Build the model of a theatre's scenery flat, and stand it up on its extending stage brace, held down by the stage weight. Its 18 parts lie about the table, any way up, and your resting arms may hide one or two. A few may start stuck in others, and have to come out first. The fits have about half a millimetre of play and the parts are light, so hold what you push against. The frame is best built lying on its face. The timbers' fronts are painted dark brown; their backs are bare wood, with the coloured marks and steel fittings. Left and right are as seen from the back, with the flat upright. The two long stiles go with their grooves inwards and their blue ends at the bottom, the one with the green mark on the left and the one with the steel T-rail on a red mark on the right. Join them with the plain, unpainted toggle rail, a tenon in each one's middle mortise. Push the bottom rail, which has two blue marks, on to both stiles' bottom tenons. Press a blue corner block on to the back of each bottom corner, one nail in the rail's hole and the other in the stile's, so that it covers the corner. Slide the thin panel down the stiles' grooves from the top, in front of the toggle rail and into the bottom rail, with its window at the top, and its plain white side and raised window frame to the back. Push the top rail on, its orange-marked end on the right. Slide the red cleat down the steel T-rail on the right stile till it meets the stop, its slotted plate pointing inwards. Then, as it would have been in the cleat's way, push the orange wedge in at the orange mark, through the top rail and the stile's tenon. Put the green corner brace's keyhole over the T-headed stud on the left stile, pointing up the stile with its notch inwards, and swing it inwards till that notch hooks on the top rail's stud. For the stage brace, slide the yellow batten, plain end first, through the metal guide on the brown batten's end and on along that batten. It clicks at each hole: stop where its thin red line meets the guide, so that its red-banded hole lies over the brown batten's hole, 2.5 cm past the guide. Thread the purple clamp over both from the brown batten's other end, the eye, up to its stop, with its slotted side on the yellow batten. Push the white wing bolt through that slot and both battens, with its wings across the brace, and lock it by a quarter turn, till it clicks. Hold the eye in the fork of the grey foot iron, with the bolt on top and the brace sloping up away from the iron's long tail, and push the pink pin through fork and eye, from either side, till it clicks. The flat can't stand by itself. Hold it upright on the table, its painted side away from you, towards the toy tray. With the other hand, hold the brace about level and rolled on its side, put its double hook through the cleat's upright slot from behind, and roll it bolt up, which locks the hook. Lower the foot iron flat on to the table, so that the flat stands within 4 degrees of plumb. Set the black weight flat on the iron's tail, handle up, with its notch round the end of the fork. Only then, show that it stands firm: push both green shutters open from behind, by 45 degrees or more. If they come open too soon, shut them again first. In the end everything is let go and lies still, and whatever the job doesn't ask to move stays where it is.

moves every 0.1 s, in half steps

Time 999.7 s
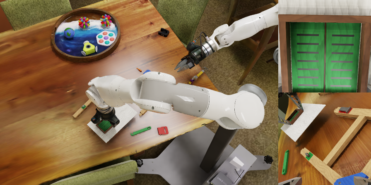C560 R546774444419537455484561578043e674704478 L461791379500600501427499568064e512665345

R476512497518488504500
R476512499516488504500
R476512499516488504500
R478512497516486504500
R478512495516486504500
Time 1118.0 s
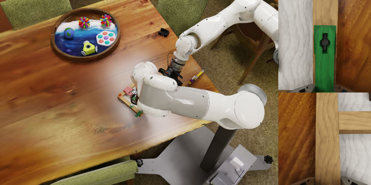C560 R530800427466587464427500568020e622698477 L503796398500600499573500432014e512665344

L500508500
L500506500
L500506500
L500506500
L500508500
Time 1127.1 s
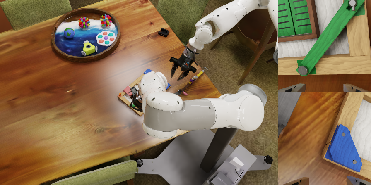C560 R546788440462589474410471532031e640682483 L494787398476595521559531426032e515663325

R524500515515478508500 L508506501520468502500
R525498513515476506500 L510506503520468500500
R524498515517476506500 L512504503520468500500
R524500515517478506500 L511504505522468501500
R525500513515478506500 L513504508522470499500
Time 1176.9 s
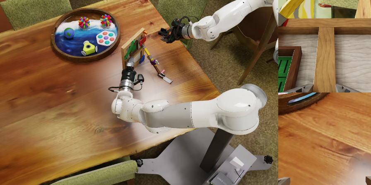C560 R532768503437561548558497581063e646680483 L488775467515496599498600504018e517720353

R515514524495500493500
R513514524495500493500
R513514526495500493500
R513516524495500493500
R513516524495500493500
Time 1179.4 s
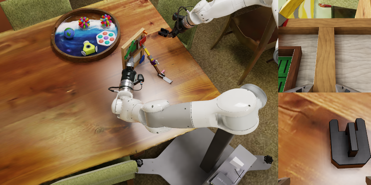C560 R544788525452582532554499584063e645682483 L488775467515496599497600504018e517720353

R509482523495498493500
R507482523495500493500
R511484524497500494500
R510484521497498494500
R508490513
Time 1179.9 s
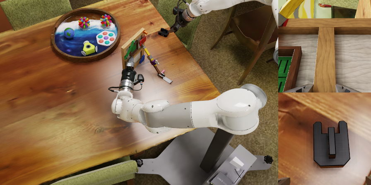C560 R547783530457586527553499585063e643680483 L488775467515496599497600504018e517720353

R501496506
hold
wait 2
R498512504
R491520507
R489524509
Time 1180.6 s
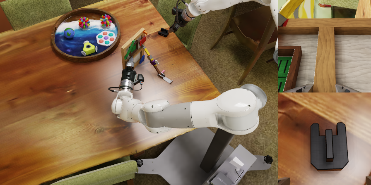C560 R546786531458587527553499585063e641681483 L488775467515496599497600504018e517720353

R489522511
R489522511500498500500
R487522510
R486522512
R487520510
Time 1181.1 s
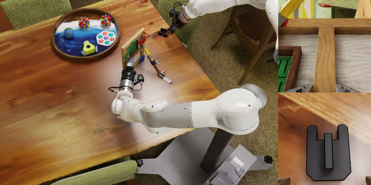C560 R543792534458587526552499585063e636685482 L488775467515496599497600504018e517720353

R491512507
R491510507500498500500
R489512507
R491514507
R495510505
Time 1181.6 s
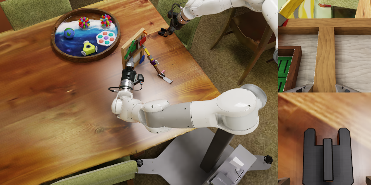C560 R541795535458587526551499586063e632688482 L488775467515496599497600504018e517720353

R496504503
R494504501
R494504501
R494504501
R494504503
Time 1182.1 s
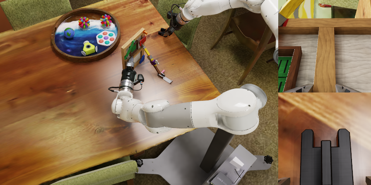C560 R541797536458587526551499586063e631689481 L488775467515496599497600504018e517720353

R494504501
R494504503
R494504503
R494504501
R494504501
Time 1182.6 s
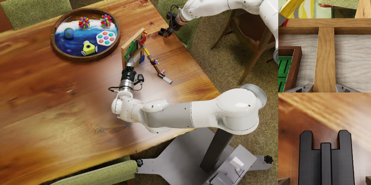C560 R540798536458587526551499586063e629691481 L488775467515496599497600504018e517720353

R494504501
R494504501
R494504501
R496502502
R496502502
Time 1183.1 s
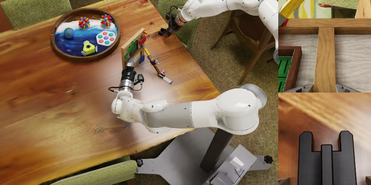C560 R539800537458587526551499586063e628692480 L488775467515496599497600504018e517720353

R496502502
R494502501
R494502501
R496502502
R496502500
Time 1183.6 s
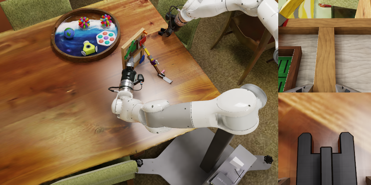C560 R539800537458587526551499586063e627693480 L488775467515496599497600504018e517720353

R496502502
R494502501
R496502502
R496502500
R496504500
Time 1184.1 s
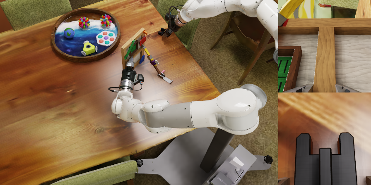C560 R539801537458587526551499586063e626694480 L488775467515496599497600504018e517720353

R494502501
R496500502
hold
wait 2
R496500498
R494500497
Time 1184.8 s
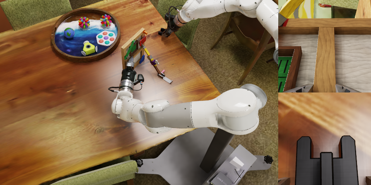C560 R538802537458587526551499586063e626694479 L488775467515496599497600504018e517720353

R496500498500498500460
R500500500500498500460
R502500502500500500460
R502500500500500500460
R502500500500500500460
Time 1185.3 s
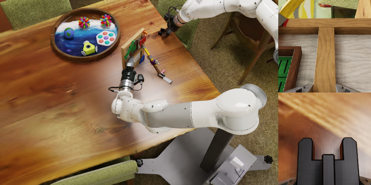C560 R537801537457587526550499586046e626694479 L488775467515496599497600504018e517720353

R502500500500500500460
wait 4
R500470496
R501440490
R493434477
R489450458
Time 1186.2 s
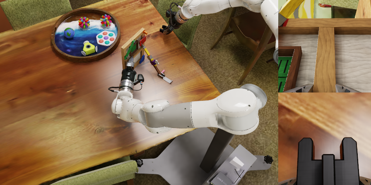C560 R539793534459587526551498586046e630687481 L488775467515496599497600504018e517720353

R490472452
R488480464
R491484475
R491486473500502502490
R491488473
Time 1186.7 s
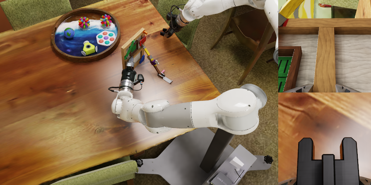C560 R539791525459588526551499586046e634684482 L488775467515496599497600504018e517720353

R489490473
R491490473500502504490
R491490473
R491490473
R491490473
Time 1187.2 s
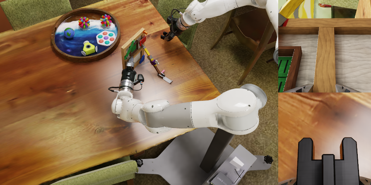C560 R540791518459587526552500585046e636683482 L488775467515496599497600504018e517720353

R489488473502502502490
R489490473
R489490471
R491490473
R491490473500502502490
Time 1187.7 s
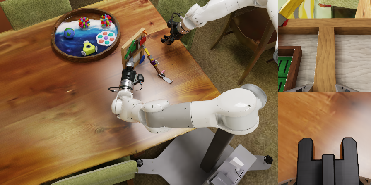C560 R540791511459587527553499585046e637682482 L488775467515496599497600504018e517720353

R491490473
R491490473
R491490473
R491490473502502504490
R491490473
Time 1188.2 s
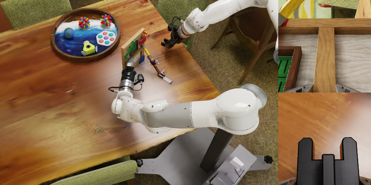C560 R540791504459587527555499584046e637682482 L488775467515496599497600504018e517720353

R491490473
R491490473500502502490
R491488473
R489490471
R489490471
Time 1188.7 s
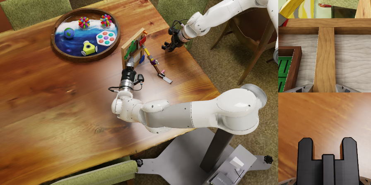C560 R540791497460587528556499583046e637682482 L488775467515496599497600504018e517720353

R491490471502502502490
R492492469
R490492469
R491492471
R491492473
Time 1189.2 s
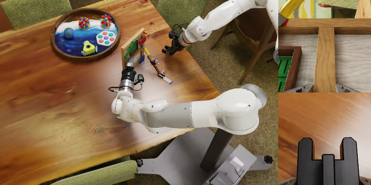C560 R540790490460587529557499582046e636682482 L488775467515496599497600504018e517720353

R491494471500502502490
R492494469
R492492469
R491492471
R491494471
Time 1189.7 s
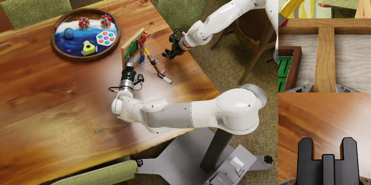C560 R540790483460587529558499582046e634682482 L488775467515496599497600504018e517720353

R494494469500502502490
R494494469
R492492469
R492492469
R492494469500502502490
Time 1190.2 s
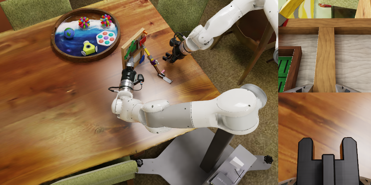C560 R541790476461587530559499581046e632682481 L488775467515496599497600504018e517720353

R493494471
R494494469
R493494471
R492494469
R492494469500502502490
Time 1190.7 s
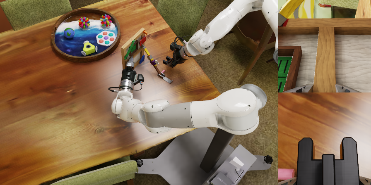C560 R541790469461587530560499580046e629683480 L488775467515496599497600504018e517720353

R494494469
R494494469
R493494471
R492494469502502502490
R494494469
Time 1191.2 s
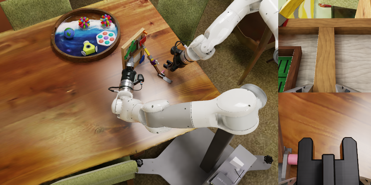C560 R541790462462587531562499579046e625684479 L488775467515496599497600504018e517720353

R494494467
R493494471
R492494479
R494494481
R494494481500502502490
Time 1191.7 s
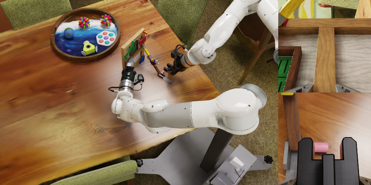C560 R541790458462587531562499579046e623685478 L488775467515496599497600504018e517720353

R493494477
R492494479
R494494485
R494494485
R494494485
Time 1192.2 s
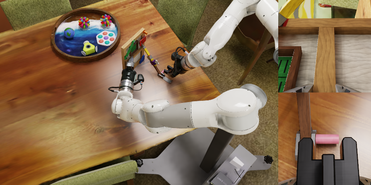C560 R541790453462587531562499578046e620686477 L488775467515496599497600504018e517720353

R494496485
R493496487500502502490
R493494487
R493494487
R495494489
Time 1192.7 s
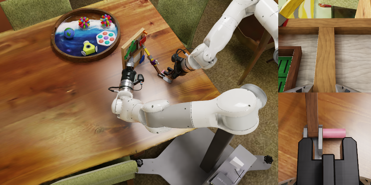C560 R541790451462587532563499578046e618686476 L488775467515496599497600504018e517720353

R495494489
R493494489
R493494491
R493494493
R493496493
